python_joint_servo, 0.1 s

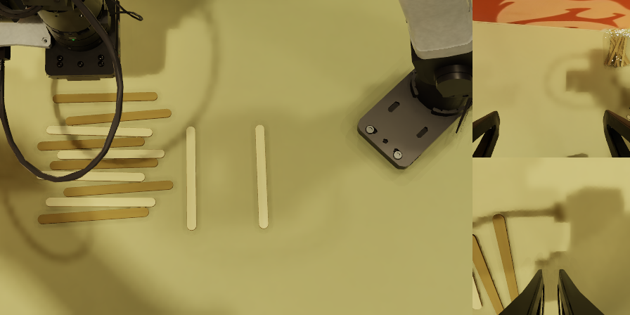R joints 46 113 79 -54 10 -3, 278 -65 39, 15 -9 -98, 73 -66 18, 15. L joints 13 77 98 -83 6 10, 275 355 309, 48 0 -88, 1 -100 1, 98. Camera -88 74 737, 24 -22 -94, -69 -72 0
right.servo_j([0.799, 1.968, 1.375, -0.935, 0.171, -0.046])
right.gripper.move(0.015)
left.servo_j([0.223, 1.338, 1.702, -1.449, 0.103, 0.183])
left.gripper.move(0.098)

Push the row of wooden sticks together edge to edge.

right.servo_j([0.808, 2.003, 1.362, -0.928, 0.194, -0.035])
right.gripper.move(0.016)
